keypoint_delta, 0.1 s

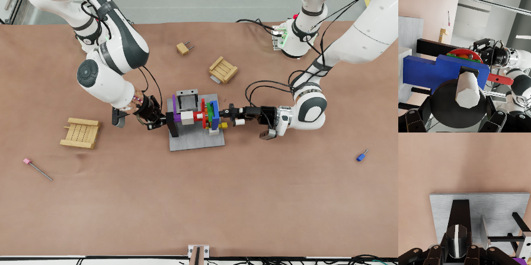R -160 760 334, 34 94 4, -11 0 99, 27. L 111 763 363, -100 -4 8, 2 -97 -22, 76. Camera 932, -2 94 34, 100 2 0

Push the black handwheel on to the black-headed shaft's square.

R500500500497500527503500473 L495499498498540509500460491
